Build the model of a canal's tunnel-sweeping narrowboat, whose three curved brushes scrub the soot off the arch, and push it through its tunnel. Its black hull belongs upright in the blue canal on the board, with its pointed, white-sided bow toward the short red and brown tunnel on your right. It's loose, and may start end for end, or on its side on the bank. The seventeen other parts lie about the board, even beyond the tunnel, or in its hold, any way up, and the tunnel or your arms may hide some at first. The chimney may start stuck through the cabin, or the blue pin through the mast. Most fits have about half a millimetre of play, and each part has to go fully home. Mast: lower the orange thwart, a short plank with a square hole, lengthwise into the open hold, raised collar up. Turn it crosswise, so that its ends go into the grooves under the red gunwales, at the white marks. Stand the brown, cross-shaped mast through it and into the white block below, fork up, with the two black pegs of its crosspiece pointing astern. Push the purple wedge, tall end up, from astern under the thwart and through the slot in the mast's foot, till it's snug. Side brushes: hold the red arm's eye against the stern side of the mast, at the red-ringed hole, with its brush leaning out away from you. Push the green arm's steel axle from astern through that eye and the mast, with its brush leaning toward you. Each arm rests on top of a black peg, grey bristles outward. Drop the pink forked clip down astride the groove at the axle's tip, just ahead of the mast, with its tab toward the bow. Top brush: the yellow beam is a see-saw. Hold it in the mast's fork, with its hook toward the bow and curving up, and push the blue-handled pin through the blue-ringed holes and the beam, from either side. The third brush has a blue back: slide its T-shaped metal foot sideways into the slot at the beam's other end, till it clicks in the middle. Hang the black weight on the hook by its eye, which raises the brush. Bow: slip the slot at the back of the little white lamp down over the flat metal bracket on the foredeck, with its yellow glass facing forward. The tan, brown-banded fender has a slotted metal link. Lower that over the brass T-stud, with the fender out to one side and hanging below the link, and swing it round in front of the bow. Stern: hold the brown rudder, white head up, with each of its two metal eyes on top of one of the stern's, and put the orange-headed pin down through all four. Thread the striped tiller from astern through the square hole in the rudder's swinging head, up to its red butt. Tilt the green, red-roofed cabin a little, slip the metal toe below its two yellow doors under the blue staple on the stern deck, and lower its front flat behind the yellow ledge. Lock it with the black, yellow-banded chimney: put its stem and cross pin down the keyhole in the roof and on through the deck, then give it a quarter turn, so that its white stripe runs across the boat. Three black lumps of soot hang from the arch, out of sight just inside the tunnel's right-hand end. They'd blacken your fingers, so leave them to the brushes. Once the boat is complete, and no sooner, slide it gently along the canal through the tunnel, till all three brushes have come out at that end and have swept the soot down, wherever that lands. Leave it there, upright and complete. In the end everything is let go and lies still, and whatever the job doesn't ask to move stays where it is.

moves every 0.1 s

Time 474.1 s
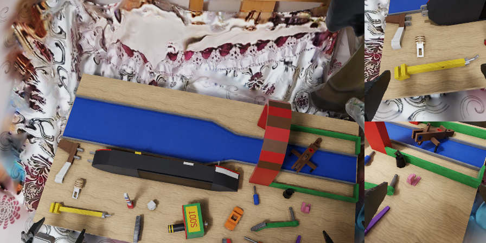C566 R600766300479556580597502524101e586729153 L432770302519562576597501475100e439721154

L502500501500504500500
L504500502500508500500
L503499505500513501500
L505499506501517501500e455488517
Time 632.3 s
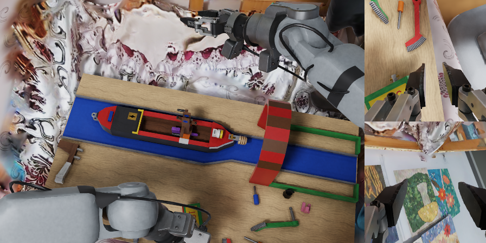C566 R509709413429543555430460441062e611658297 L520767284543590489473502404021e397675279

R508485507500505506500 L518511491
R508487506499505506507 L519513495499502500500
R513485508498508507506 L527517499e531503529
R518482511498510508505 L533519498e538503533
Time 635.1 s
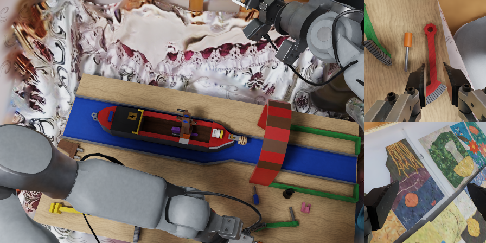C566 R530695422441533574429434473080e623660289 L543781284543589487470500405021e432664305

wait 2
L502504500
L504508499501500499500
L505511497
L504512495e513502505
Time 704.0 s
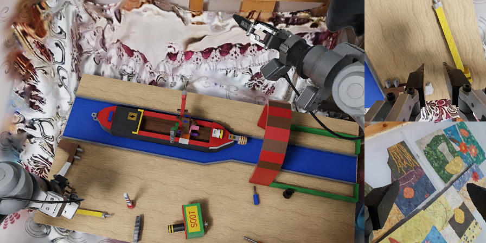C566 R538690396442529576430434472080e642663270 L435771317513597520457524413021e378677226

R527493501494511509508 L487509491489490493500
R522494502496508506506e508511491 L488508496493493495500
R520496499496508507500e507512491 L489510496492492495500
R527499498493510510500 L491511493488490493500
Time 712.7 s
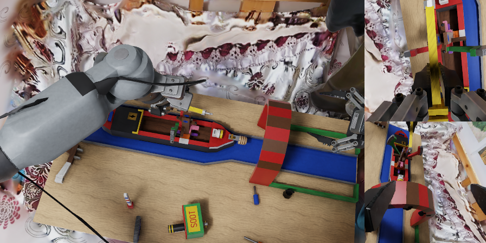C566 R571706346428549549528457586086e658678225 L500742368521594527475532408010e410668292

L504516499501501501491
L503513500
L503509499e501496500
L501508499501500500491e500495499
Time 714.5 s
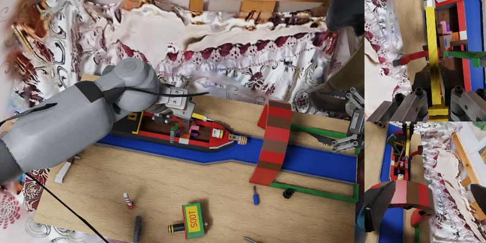C566 R572707346428549549528457586086e658678225 L501750368521593529475534409010e411669292

L500506499
L500507498
L500508499
L500507499
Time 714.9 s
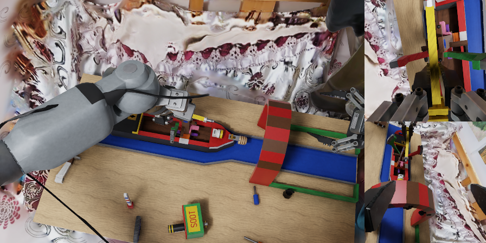C566 R572707346428549549528457586086e658678225 L502752368521593529475534409010e411669293

L499505499498500501491e504493502
L500503499496500501491e507490504
L498502501495499502491
L498502501493498502491
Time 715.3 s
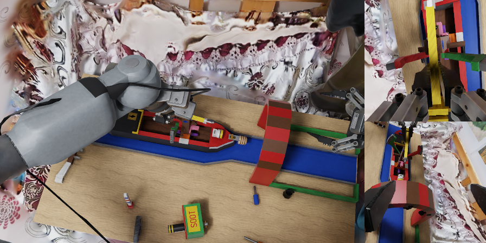C566 R572707346428549549528457586086e658678225 L502753368520595523475528407010e414667294

L499502501493498502491
L499503501493498502491
L499503501493498502491
L499503501493498502491
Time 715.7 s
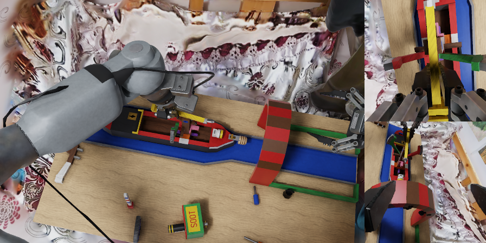C566 R572707346428549549528457586086e658678225 L502753368517597514477518405010e419665298

L499503500493497502491
L498504500493497502491e515491507
L498505501493498502491e516490507
L497504502493498502491
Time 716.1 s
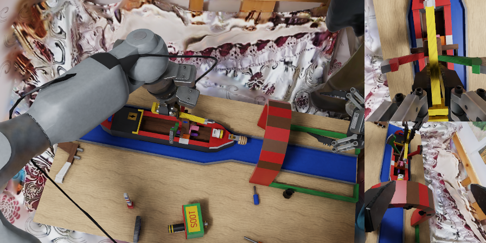C566 R572707346428549549528457586086e658678225 L502754367515599505479508403010e424663301

L498505502494498502491
L499506502495498501491
L499507500496499501491
L499507500497499501491e510493503
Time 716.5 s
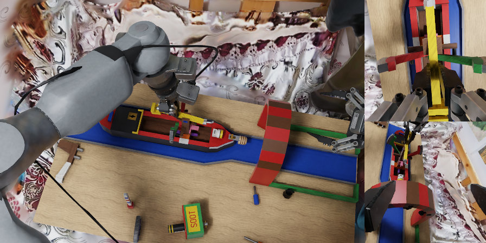C566 R572707346428549549528457586086e658678225 L502756367514599499481501402010e428663303

L500505500e508491502
L497502502
L498500501
hold
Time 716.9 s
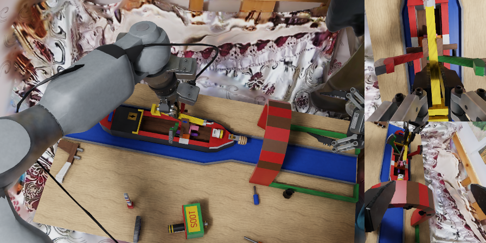C566 R572707346428549549528457586086e657678226 L501757367513599498481500402010e430662303

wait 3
R499503499500497497500
R498507497501494495500
R495511495503489491500
R495516493504487489500
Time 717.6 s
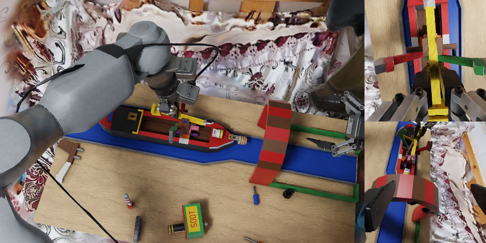C566 R570711344428555542514453587086e657678229 L501757367513599498481500402010e430661303

R493518492504486488500
R494521490503486488500
R492522489503486488491
R492523489503486488491
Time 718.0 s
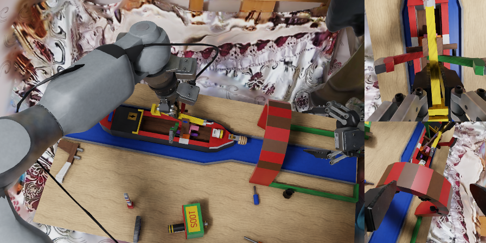C566 R568720340431566531488448585082e657677235 L501757367513599498481500402010e430661303

R490524487504485488481
R489526486504485488486
R489528484503485488479
R489528484502485488485
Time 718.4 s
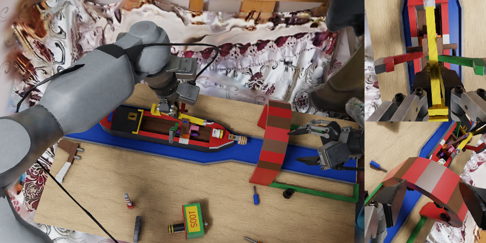C566 R565731334438576522462448576060e656677241 L501757367513599498481500402010e430661303

R489529484503486488478
R488529484503485488485e496508516
R488530483503485488479e496509518
R487528485503485488486
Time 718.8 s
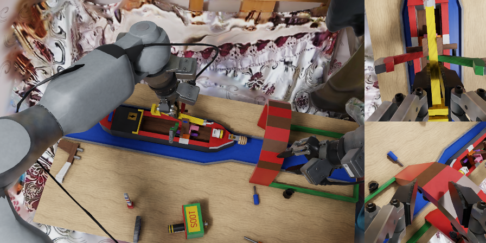C566 R562743328449585515439453564036e654679247 L501757368513599498481500402010e430661303

R489529484503485488490
R488529484503485488500
R490530484502485488500
R489529485502485488500
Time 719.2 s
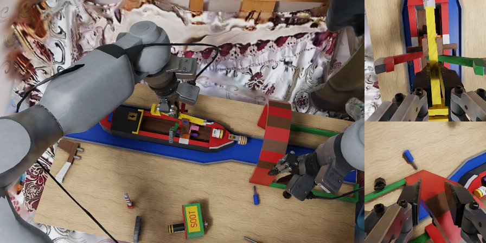C566 R558755323463592510420463547030e651680255 L501757368513599498481500402010e430661303

R491529487503485488500
R491529487503485488500
R493528488502485488500
R493527489502485488500
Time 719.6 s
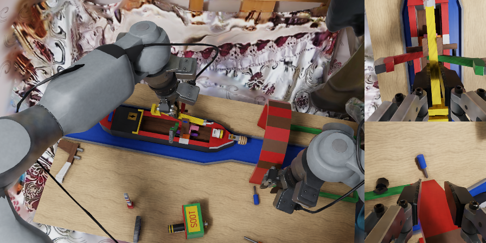C566 R556766319477597509407476528030e646681264 L501757368513599498481500402010e430661303

R494525492503485488500
R495522492502486489500
R497515494501491492500
R498512497501492493500
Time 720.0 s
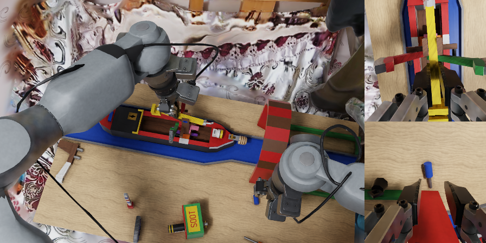C566 R555773317489599509401488512030e641682273 L501757368513599498481500402010e430661303

R499512499502492493500e489493516
R498511498501493494500e489490515
R500508500501494495500
R500505501501496497500
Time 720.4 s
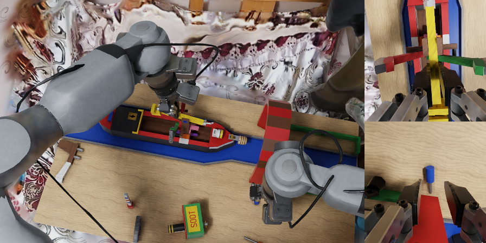C566 R554777317496599510400495503030e637680278 L501757368513599498481500402010e430661303

R501505501501497497500
R501506501501497497500e494490508
R500507500501497497500e493488509
R502505503501497497500
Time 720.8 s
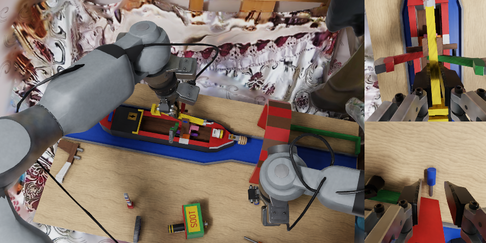C566 R554780317499599511400499499030e635678280 L501757368513599498481500402010e430661303

R501503502
R501501502
Re498494502
Re498494502
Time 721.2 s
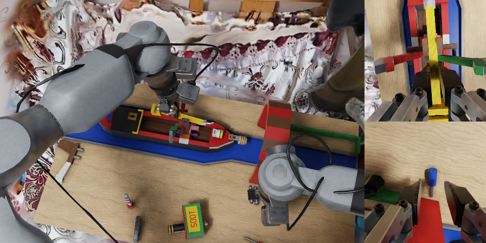C566 R555780317500599512400500497030e634677281 L501757368513599498481500402010e430661303

hold
hold
hold
R499505500500500500495
R498509501500500500495
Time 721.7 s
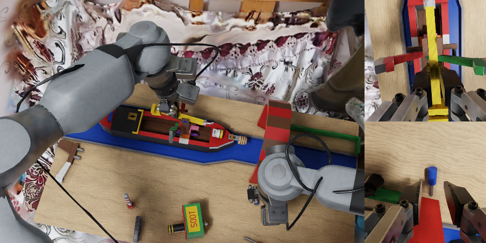C566 R554781317500599512400500497027e634677282 L501757368513599498481500402010e430661303

R499513501
R500513501
R501511500
R500509500e498497502
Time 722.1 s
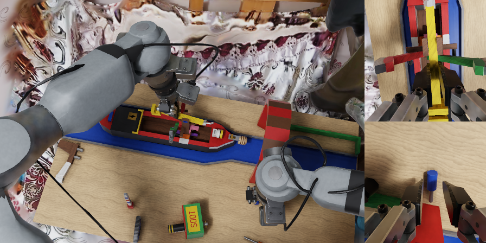C566 R554786318500599512400500498025e633679283 L501757368513599498481500402010e430661303

R500506500e498495502
R501505501
R501505502
R501507501
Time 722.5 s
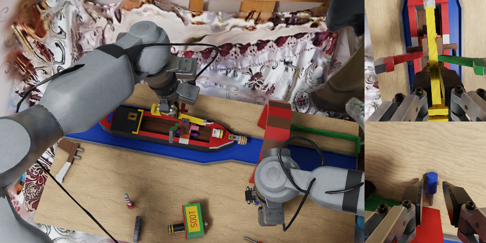C566 R554788318500599512400500497025e632678284 L501757368513599498481500402010e430661303

R501507500
R500504500500500500475
R500502500500499500475
R500501500500499500484
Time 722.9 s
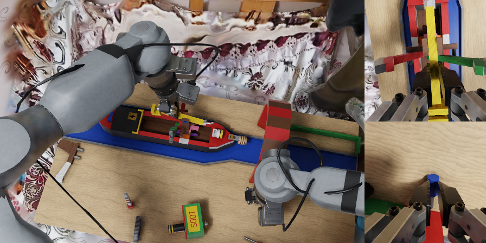C566 R554789318500599512400500497012e632679284 L501757368513599498481500402010e430661303

R500501499500500500489
R500501499500500500489
R500501499500500500489
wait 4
R500493499
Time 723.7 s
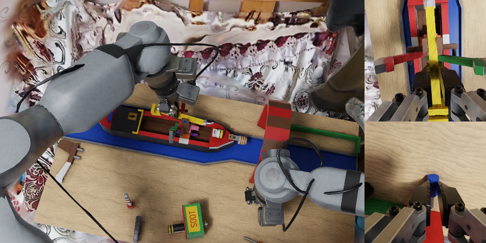C566 R554789318500599512400500497012e632678283 L501757368513599498481500402010e430661303

R500486499
R499474500501500501490
R498467501501501502490
R486461505503503507490
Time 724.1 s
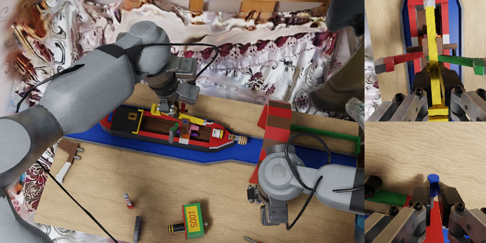C566 R553779317497599512400497499012e634675282 L501757368513599498481500402010e430661303

R474458509506505511490
R468467511505505510490
R467477511504504508490
R466482512503503507490
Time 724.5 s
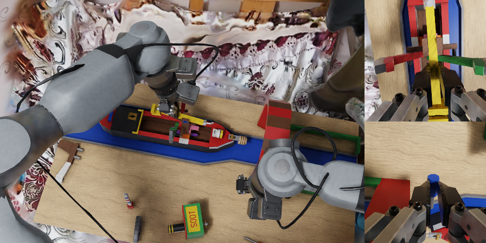C566 R541768321486597518401484505012e634672281 L501757368513599498481500402010e430661303

R478487509502502505490
R478490511503502505490
R472490513503503505490
R466489514502503506490
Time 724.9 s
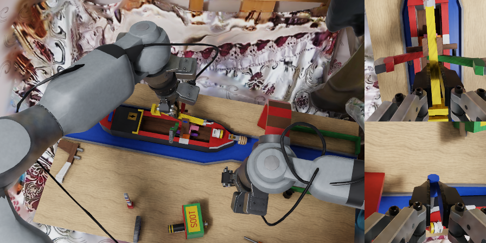C566 R530764325479595521403477508012e630673285 L501757368513599498481500402010e430661303

R477492510501502504490
R479494513502503504490e491509509
R472493516502503506490e488512511
R467492517502503507490
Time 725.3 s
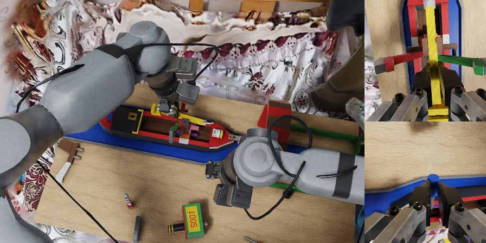C566 R519762330473593524405470510012e625675290 L501757368513599498481500402010e430661303

R479494513502503504490
R480495515502503504490
R475495521503503506490
R472494524503503507490
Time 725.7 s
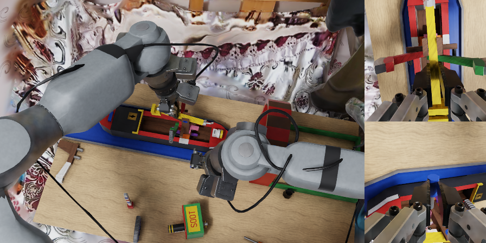C566 R509760336467590528408463513012e620677294 L501757368513599498481500402010e430661303

R482496517502503505490e492513506
R489497517502503505490e497514502
R492498517501503505490
R494498518502503505490
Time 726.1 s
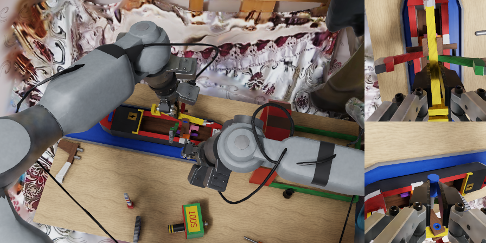C566 R504759343462587531411456515012e618681295 L501757368513599498481500402010e430661303

R494497515502502504490
R496498512501502503490
R497498509
R499499507
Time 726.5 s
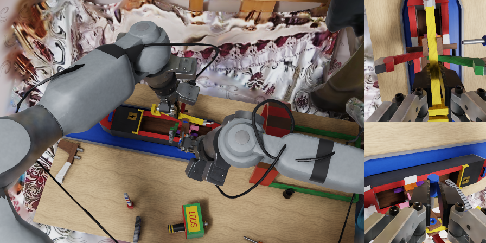C566 R503759346460585533413453516012e618682295 L501757368513599498481500402010e430661303

R500498507501501501490
R500498508
R501498508500501502490
R501498508
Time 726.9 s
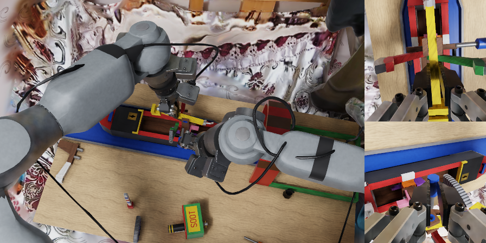C566 R503759349459585534414452517012e618683295 L501757368513599498481500402010e430661303

R501499506
R500499503
R499498501
R499498501
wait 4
R501499502 L500501501
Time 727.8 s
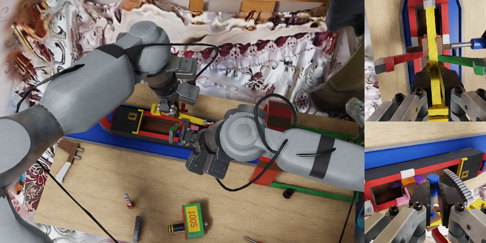C566 R503758350459585534414451517012e618683295 L501757368513599498481500402010e430661303

R501499504 L499501501500501499491
R502498505
R502498506501501500490
R501498504 Le502493499
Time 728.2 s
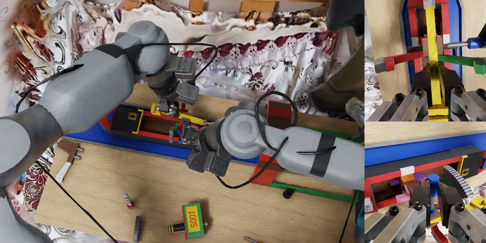C566 R503758352459584534414451517012e618683295 L501757368514599498480501402010e429661303

R501499502 Le502493499
L498500501
hold
hold
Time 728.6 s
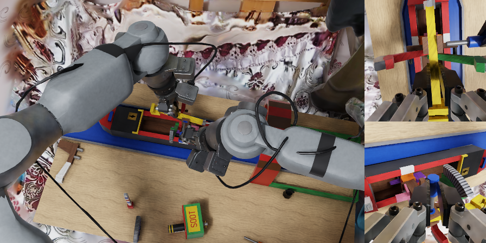C566 R503758352459584534414451517012e618683295 L501757368514599498480501402010e430660303

hold
hold
hold
hold
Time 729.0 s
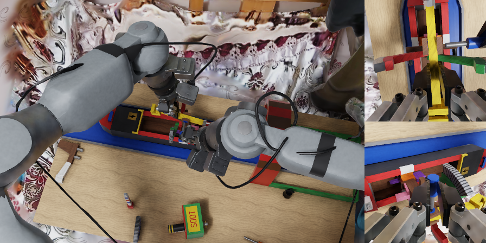C566 R503758352459584535414451517012e618683295 L501757368514599498480501402010e430660303

hold
R501500502
R502500503
R502500504
R501500504
R501500504
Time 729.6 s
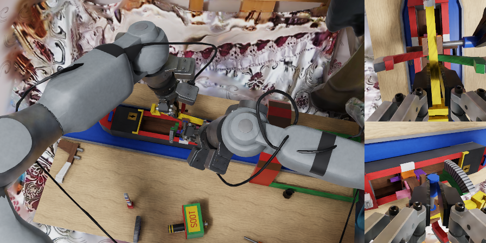C566 R504758353459584535414451517012e618683295 L501757368514599498480501402010e430660303

R500500504
R500500504
R500499503
R500499503
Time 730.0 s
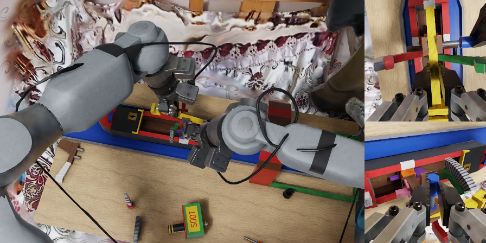C566 R504758354459584535414451517012e618683295 L501757368514599498480501402010e430660303

R500499504
R500499504
R500499504
R500499504
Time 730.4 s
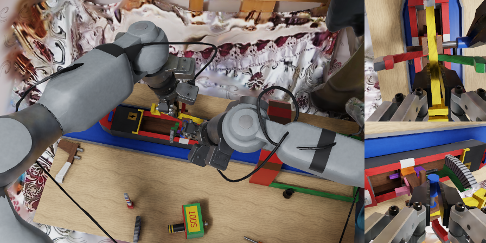C566 R504758355459584535414451517012e618682295 L501757368514599498480501402010e430660303

R500499505
R501499504
R500499502
hold
